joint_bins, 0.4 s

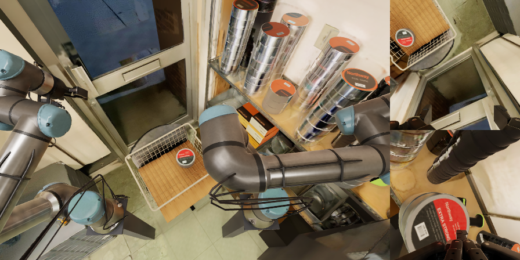R joints 3 -122 117 -116 -90 91, 151 -741 287, 2 -52 -85, 3 -85 52, 0. L joints 72 -125 112 -103 -82 -15, 378 418 305, 46 1 -89, 1 100 2, 88. Camera -162 -43 889, 54 -2 -84, -3 -100 0

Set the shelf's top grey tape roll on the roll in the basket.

123 135 132 116 131 122 0 128 128 128 128 128 128 255
